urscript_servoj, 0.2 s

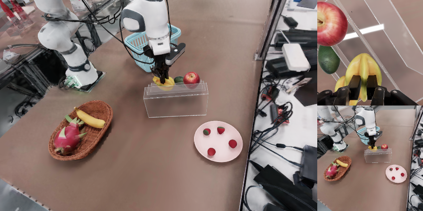R joints 9 11 -10 -123 2 134 11, 563 -3 159, 0 0 -100, -21 -98 0, 10. Camera 881 -603 739, -36 56 -75, 91 40 -13
servoj([0.1655, 0.1881, -0.1756, -2.1484, 0.0361, 2.3374, 0.1931])
rq_move(213)

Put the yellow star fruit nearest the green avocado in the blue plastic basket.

servoj([0.1670, 0.1519, -0.1769, -2.1297, 0.0268, 2.2833, 0.1995])
rq_move(255)
